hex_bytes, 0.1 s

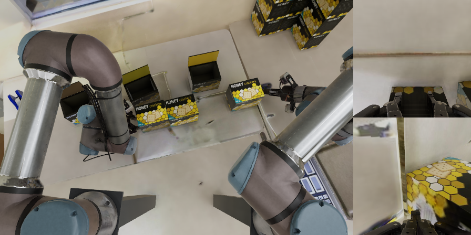R 392 1110 481, -66 65 38, -74 -65 -19, 0. L -231 1120 322, 48 87 12, -25 0 97, 43. Camera 1160, -3 95 30, 100 3 0

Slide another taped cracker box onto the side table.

80780880F800800800FF97C27FE82180080080080A
